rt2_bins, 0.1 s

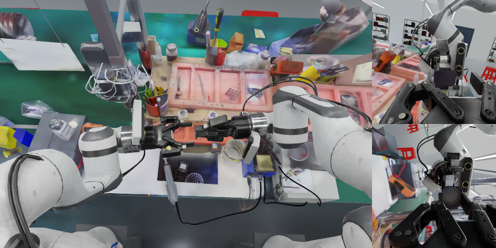R 372 -4 323, -15 99 0, 15 2 99, 35. L 359 18 333, 14 -99 3, -98 -13 17, 71. Camera 74 35 1075, 39 0 -92, 4 -100 2

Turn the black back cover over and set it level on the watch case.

0 128 128 128 128 128 128 255 128 127 128 129 128 128 48
